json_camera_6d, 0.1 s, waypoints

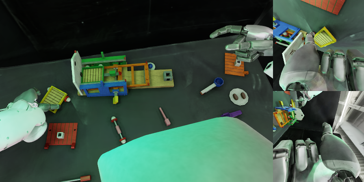R 246 -131 595, -96 27 2, 12 52 -85, 81, tips -59 -49 200, -58 -147 201, -25 -78 97, -5 -81 92, 14 -86 82. L -347 49 799, 16 24 96, -85 -45 25, 88, tips -60 47 197, -61 150 197, -27 76 99, -5 78 94, 13 84 84. Camera 799, 0 -42 -91
{"right": {"position": [0.246, -0.131, 0.595], "rotation": [0.241, 0.813, 0.530, 0.123, 0.516, -0.848], "gripper": 0.081, "thumb": [-0.059, -0.049, 0.200], "index": [-0.058, -0.147, 0.201], "middle": [-0.025, -0.078, 0.097], "ring": [-0.005, -0.081, 0.092], "little": [0.014, -0.086, 0.082]}, "left": {"position": [-0.347, 0.049, 0.799], "rotation": [-0.495, 0.859, -0.133, -0.855, -0.453, 0.254], "gripper": 0.088, "thumb": [-0.060, 0.047, 0.197], "index": [-0.061, 0.150, 0.197], "middle": [-0.027, 0.076, 0.099], "ring": [-0.005, 0.078, 0.094], "little": [0.013, 0.084, 0.084]}}

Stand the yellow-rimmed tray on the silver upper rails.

{"right": {"position": [0.247, -0.131, 0.596], "rotation": [0.251, 0.814, 0.524, 0.124, 0.509, -0.852], "gripper": 0.083, "thumb": [-0.059, -0.050, 0.200], "index": [-0.057, -0.146, 0.201], "middle": [-0.025, -0.078, 0.097], "ring": [-0.005, -0.081, 0.092], "little": [0.014, -0.086, 0.082]}, "left": {"position": [-0.345, 0.052, 0.809], "rotation": [-0.499, 0.856, -0.134, -0.851, -0.455, 0.263], "gripper": 0.090, "thumb": [-0.060, 0.047, 0.197], "index": [-0.061, 0.149, 0.197], "middle": [-0.027, 0.076, 0.099], "ring": [-0.005, 0.078, 0.094], "little": [0.013, 0.084, 0.084]}}
